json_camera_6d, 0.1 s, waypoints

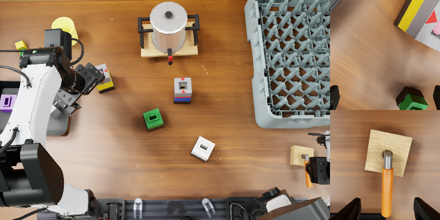R 430 163 783, 0 11 99, 100 0 0, 54. L -222 -48 813, 15 21 97, 66 -74 6, 91. Camera 898, -1 -30 -95
{"right": {"position": [0.430, 0.163, 0.783], "rotation": [-0.005, -0.994, 0.113, 1.000, -0.005, 0.001], "gripper": 0.054}, "left": {"position": [-0.222, -0.048, 0.813], "rotation": [-0.733, -0.633, 0.251, 0.665, -0.745, 0.063], "gripper": 0.091}}

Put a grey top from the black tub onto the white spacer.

{"right": {"position": [0.430, 0.163, 0.783], "rotation": [-0.005, -0.992, 0.125, 1.000, -0.006, -0.005], "gripper": 0.054}, "left": {"position": [-0.253, -0.043, 0.812], "rotation": [-0.913, -0.342, 0.224, 0.374, -0.919, 0.122], "gripper": 0.092}}
